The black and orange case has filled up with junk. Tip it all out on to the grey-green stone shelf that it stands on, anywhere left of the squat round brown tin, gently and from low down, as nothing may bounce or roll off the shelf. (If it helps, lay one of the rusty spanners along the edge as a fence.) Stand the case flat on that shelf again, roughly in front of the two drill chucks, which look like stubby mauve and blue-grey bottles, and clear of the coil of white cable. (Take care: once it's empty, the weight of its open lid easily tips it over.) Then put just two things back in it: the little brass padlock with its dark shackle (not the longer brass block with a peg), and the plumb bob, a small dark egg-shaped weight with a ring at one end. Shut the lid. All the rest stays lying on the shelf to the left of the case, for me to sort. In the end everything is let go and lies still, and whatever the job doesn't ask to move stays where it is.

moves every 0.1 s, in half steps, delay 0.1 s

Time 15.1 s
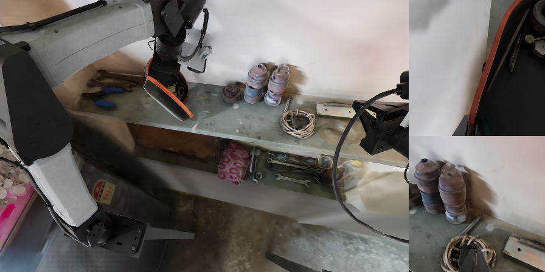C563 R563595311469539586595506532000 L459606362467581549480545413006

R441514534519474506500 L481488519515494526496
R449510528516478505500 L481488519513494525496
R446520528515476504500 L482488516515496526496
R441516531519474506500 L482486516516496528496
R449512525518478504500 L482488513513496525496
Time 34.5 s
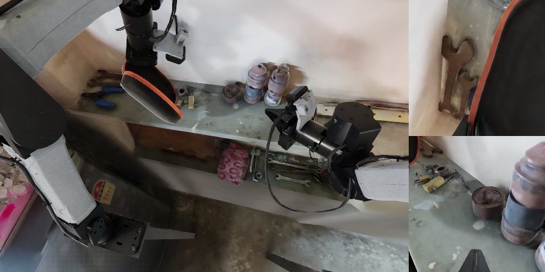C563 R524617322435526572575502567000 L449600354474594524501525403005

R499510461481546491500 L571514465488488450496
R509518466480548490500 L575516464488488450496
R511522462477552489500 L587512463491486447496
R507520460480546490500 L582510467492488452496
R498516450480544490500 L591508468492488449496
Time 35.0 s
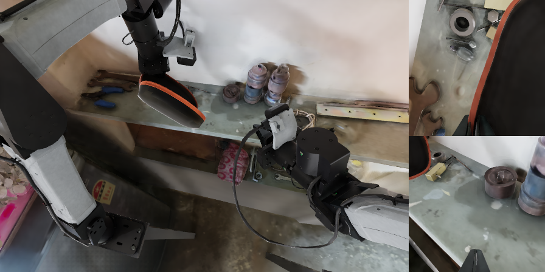C563 R516617311454538580587502549000 L458606348494599512515513402005

R506518451479550488500 L597504473494486445496
R511514462483546490500 L587500476495488449496
R505500466487544492500 L594500475494488448496
R509496471487548492500 L602500479494486445496
R511494477488542494500 L591496482496488448496
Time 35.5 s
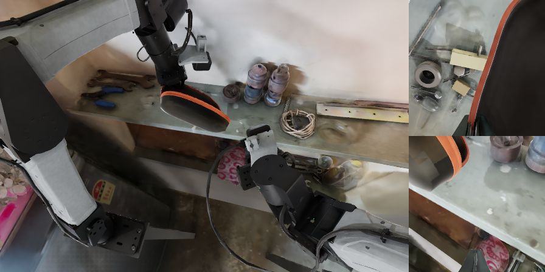C563 R511621300473550582595500532000 L471613343512599506525503403005

R514490495489532496500 L597496480494488445496
R528494514488526494500 L603496481493486440496
R527496520490520493500 L591488485497488445496
R523490531491514494500 L593496488496490441496
R522492536490510493500 L596498496498492437496
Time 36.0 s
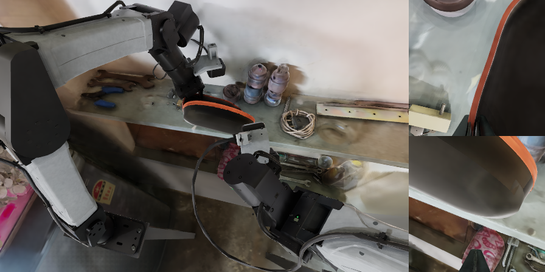C563 R509618300484555582598500519000 L483621339531595502534491406005

R520496530491508494500 L583490501500496443496
R511494529492502496500 L581496505507500442496
R508496524490500497500 L580502508510502443496
R508498521492500496500 L568502504509504451496
R505494521492498496500 L563496508515506456496
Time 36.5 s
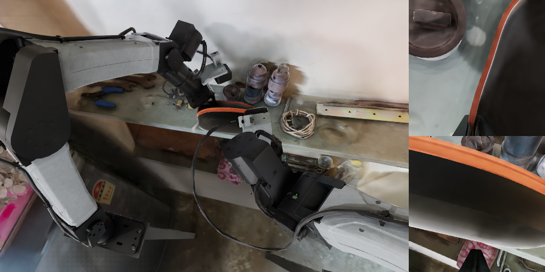C563 R512616306488558580599500515000 L493629338550587504537483409005

R504494519494498495500 L559498509521508462496
R505496516495498496500 L547498503518508467496
R504500509 L541494502517508473496
R505504504 L531496502517508480496
R503510498 L526496498515506484496
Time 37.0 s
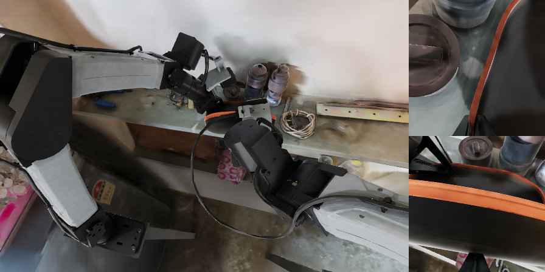C563 R512615309489560579599499515000 L498632340560579511534487407005

R502514493 L520498497512506486496
R504516492 L515498496509506488496
R504518489 L511496494506506491496
R506522488 L510498493504506492496
R505522486 L507498492504506492496
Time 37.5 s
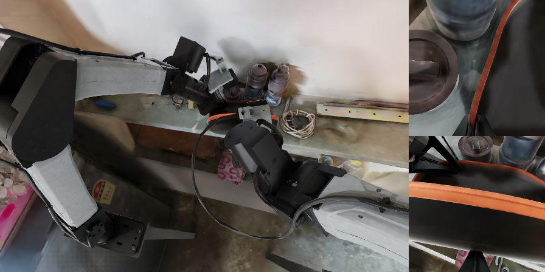C563 R512616308489561579599499515000 L500632341562577515533491406005

R502520486 L507498492504506492496
R503516488 L507498492501506492496
R504512492 L506498491501504494496
R506508495 L504496492499504496496
R508508497 L504496492
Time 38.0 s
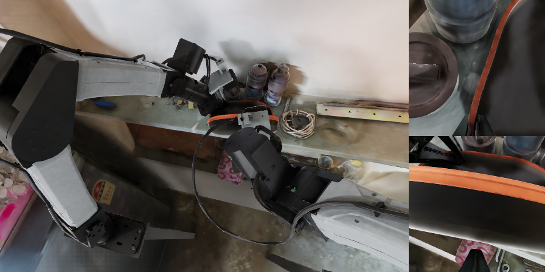C563 R512618306488561578599499516000 L501633341564576516533492406005

R508508497 L502494493
R508508497 L504494495
R508506497 L502494496
R504502499 L503494498
L502494499
